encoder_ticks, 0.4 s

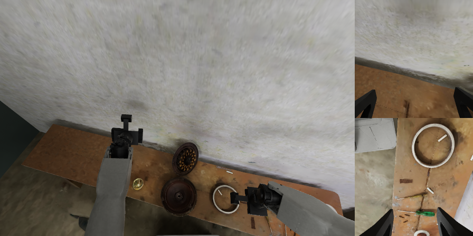R joints 2 -54 48 106 26 -46 51, 289 -255 328, 0 1 -100, 99 -12 0, 50. L joints -6 8 1 -97 0 39 0, 595 294 457, 78 9 -62, 1 -99 -13, 89. Torso joints -71. Base. Camera 162 59 1186, 57 0 -82, 0 -100 -1
2073,1438,2595,3259,2347,1525,2633,50,1981,2136,2060,949,2052,2495,2045,89,-71,0,0,2048

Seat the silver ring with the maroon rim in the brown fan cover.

2073,1438,2595,3259,2348,1525,2633,50,1981,2136,2060,949,2052,2495,2045,89,-98,0,0,2048
